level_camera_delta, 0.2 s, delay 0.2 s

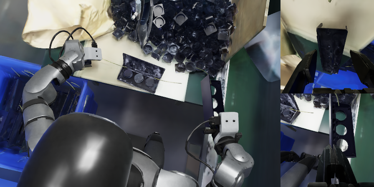R 240 612 50, -3 74 67, 100 1 3, 2. L -260 716 310, -20 96 18, 11 20 -97, 62. Camera 757, -1 97 23, 100 1 0

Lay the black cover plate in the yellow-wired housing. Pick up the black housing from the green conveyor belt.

R501499501500500499498 L495506504500498500499
